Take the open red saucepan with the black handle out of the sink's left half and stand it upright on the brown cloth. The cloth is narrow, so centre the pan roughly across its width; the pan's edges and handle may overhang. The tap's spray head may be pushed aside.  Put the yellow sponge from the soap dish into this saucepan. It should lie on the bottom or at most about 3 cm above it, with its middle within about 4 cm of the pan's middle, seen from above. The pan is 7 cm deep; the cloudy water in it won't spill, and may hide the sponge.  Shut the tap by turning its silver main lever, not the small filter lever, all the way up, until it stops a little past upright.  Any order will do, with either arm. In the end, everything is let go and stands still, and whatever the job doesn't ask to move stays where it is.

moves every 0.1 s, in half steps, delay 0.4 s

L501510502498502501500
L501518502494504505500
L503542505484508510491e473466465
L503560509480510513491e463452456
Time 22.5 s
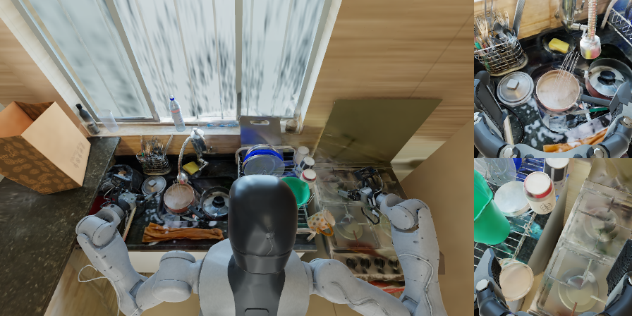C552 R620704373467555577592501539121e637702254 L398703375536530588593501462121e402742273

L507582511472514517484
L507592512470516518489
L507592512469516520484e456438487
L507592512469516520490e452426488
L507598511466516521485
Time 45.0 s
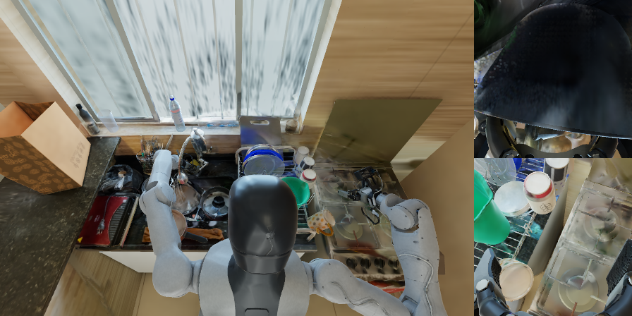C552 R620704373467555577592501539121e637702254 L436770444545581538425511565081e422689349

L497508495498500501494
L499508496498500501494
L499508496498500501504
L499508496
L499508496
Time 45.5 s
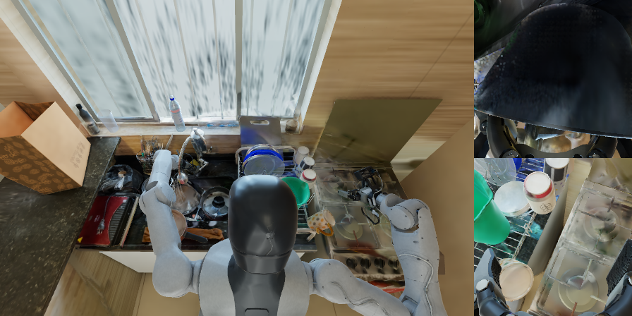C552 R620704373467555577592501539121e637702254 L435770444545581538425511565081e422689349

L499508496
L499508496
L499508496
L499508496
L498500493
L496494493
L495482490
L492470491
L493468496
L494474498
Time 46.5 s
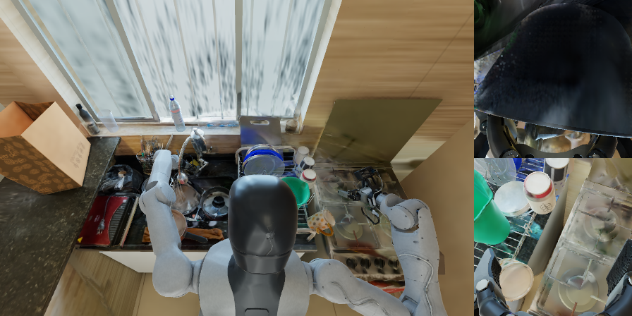C552 R620704373467555577592501539121e637702254 L435770443544581537425512565081e421687348

L496486499
L498492501
hold
hold
hold
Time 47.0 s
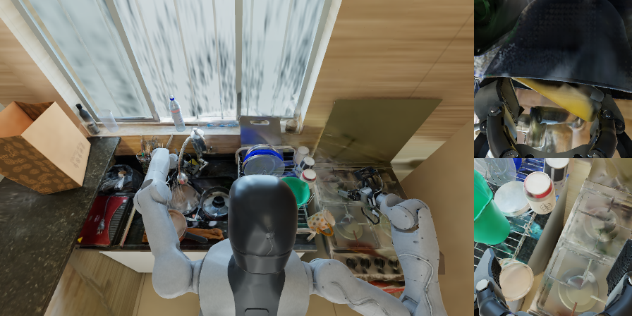C552 R620704373467555577592501539121e637702254 L434765442544582537425512565081e419683347

hold
hold
hold
hold
hold
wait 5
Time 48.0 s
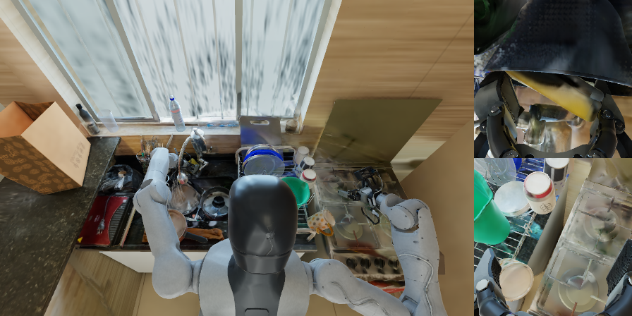C552 R620704373467555577592501539121e637702254 L434764442544582537425512565080e419682347

hold
hold
hold
hold
L500496500
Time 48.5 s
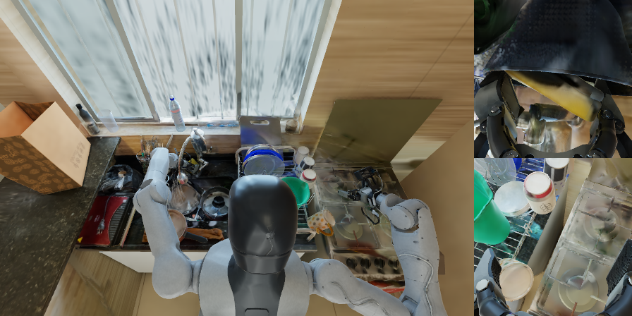C552 R620704373467555577592501539121e637702254 L434764442544582537425512565080e419682347

L498492499
L494478498
L489470495
L478456489
L472448483
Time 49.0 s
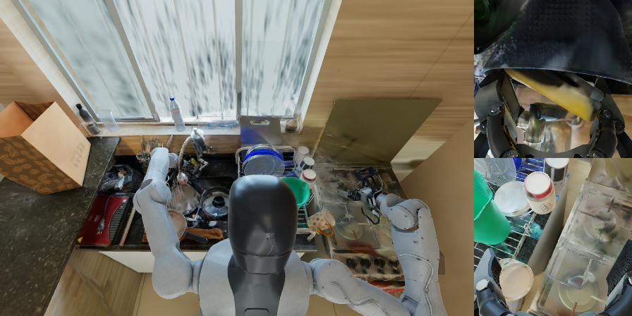C552 R620704373467555577592501539121e637702254 L434763442544582537425511565080e419681347

L453452469501494504500
L442458457502492509500
L427472438501488511500e433442430
L417482429502482513500e429450418
L427490416497482510500
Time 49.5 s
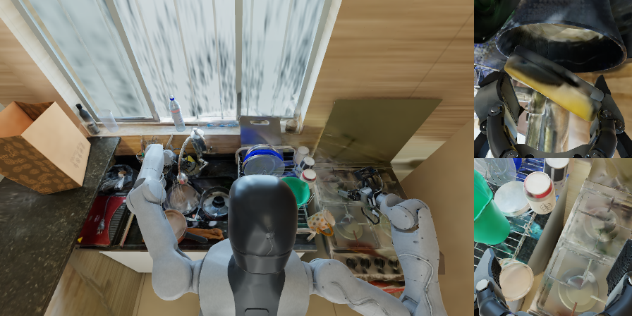C552 R620704373467555577592501539121e637702254 L428753439542582538424510564080e413673341

L442490409495484509500
L464494397491486503500
L486494387486486498500
L503494384485486493500
L515492381484488491500
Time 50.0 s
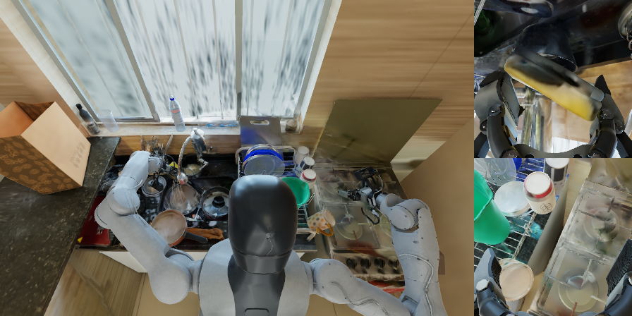C552 R620704373467555577592501539121e637702254 L409749421527587541415502552080e400661323

L522492379483488489500
L521490381483488489500
L519492380482488490500e502470417
L517494380482488490500e518454426
L516500384486484492500
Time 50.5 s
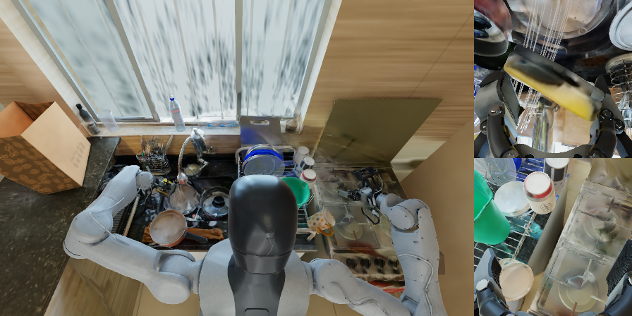C552 R620704373467555577592501539121e637702254 L408749391526591531409512540080e391655301

L517506388490482493500
L520512406493480494500
L520516425497480495500
L517514451501486496500
L511512470503490497500
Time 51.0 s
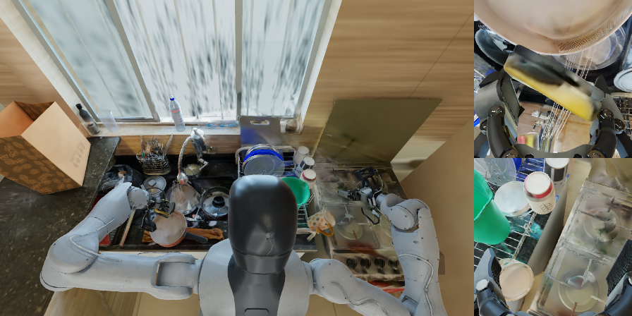C552 R620704373467555577592501539121e637702254 L413748362531592522407525526080e393647282

L504506487502494499500
L502504492
hold
hold
hold
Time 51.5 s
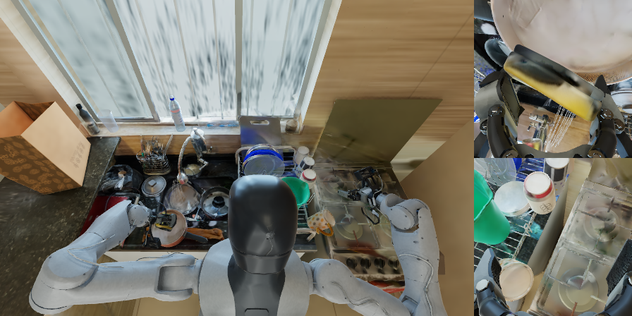C552 R620704373467555577592501539121e637702254 L417751350531591526405528515080e398642273

hold
L500516500
L500532500
L505560497
L504576499496500499500
L506572495
L505560497
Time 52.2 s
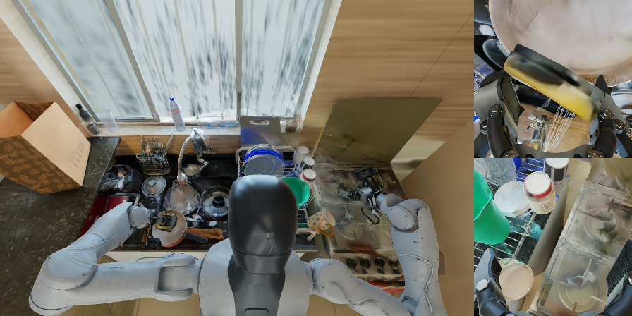C552 R620704373467555577592501539121e637702254 L417753351530591527405527515080e396644275

L502542499
L503528497
L501514498500498500514
L501506498500498500514
L501502498498500499510
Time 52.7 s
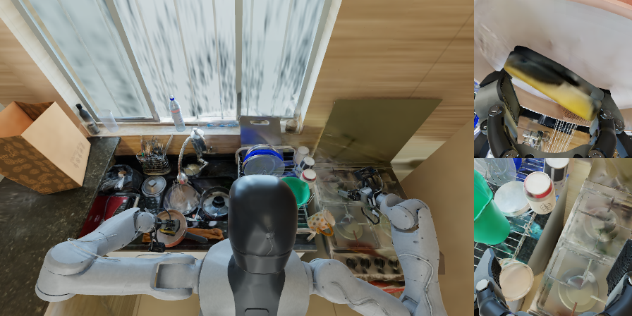C552 R620704373467555577592501539121e637702254 L417768351531592526405528515080e390651280

hold
hold
L502502499
hold
hold
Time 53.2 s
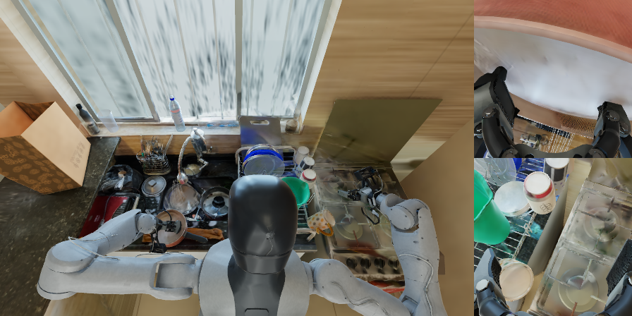C552 R620704373467555577592501539121e637702254 L417770351530592526405527514093e389652281

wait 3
L500490500
L500482500
L499458502500498500500
L499440502500496500500
L499430504494482498500
L499428502489468497500
L501432504481452494496
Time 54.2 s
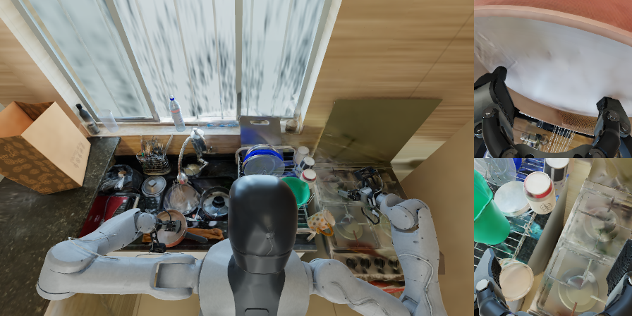C552 R620704373467555577592501539121e637702254 L418766350531592525405529513093e391650280

L501440504478442491500
L505444506474436488494e534464498
L503446505472432489500e535466502
L503452505472432489493
L506456508474434488495
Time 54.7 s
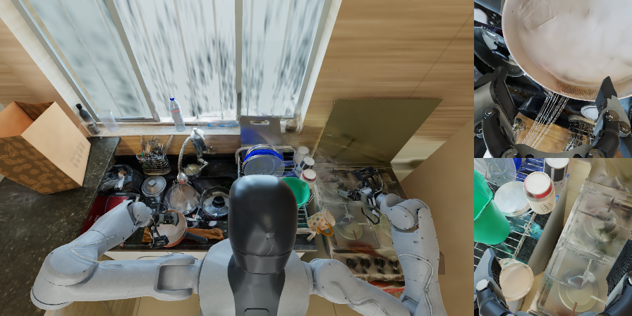C552 R620704373467555577592501539121e637702254 L418750350529593521409533475090e398641275

L516468517478434483489
L525478528483436480492
L539492537487436475488
L548502543491436474488
L551508545492436472488
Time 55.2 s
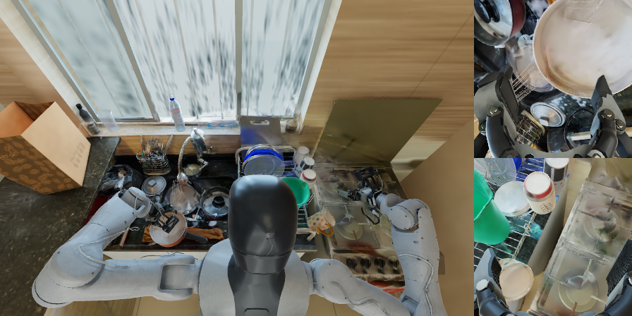C552 R620704373467555577592501539121e637702254 L421739353530594516448530420079e404636276

L552512541492438472488
L552512543492438472488
L551514540492436472488
L551514538492436472488
L554514537490438472488e491510529
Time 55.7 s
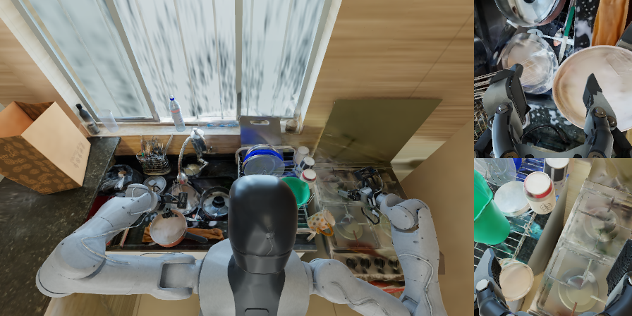C552 R620704373467555577592501539121e637702254 L432738366540587530511528405059e403636282

L551516540493442473488e476524530
L551518545498444472488
L541526552503448476488
L533532558510452480488
L522540565517456484488
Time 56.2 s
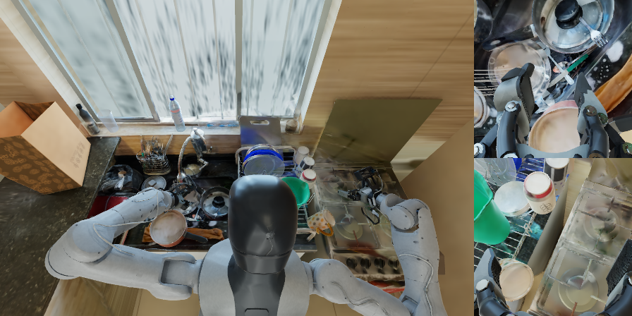C552 R620704373467555577592501539121e637702254 L443740379537578550569513429038e403637291

L517546570522458488488e463594587
L511550574524460489488e475606597
L512552572523460486490
L509554574522460488492
L509554574522460490494
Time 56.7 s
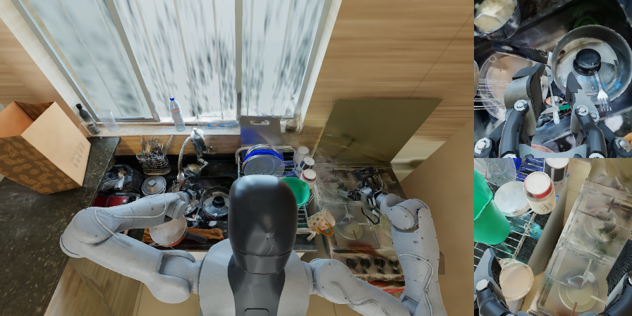C552 R620704373467555577592501539121e637702254 L448746397520563575595508468017e397652308

L507546575523462494495
L502540576522466496500
L498528568520472498500e560558564
L493520558517478499500e561534554
L498506543514488502504
